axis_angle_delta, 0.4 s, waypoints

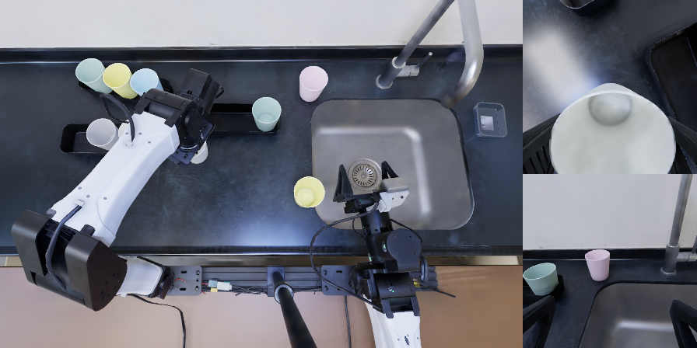R 248 -224 168, 99 11 -9, 10 -99 -7, 94. L 322 173 125, 17 21 -96, 87 -50 4, 74. Camera 91 -3 763, 24 0 -97, 0 -100 -1

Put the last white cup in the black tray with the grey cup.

right position: 0.0 0.0 0.0; rotation: 0.19 -0.98 -0.09 0.1
left position: 0.1 5.6 7.4; rotation: -0.95 0.03 -0.31 1.5; gripper: 6.9
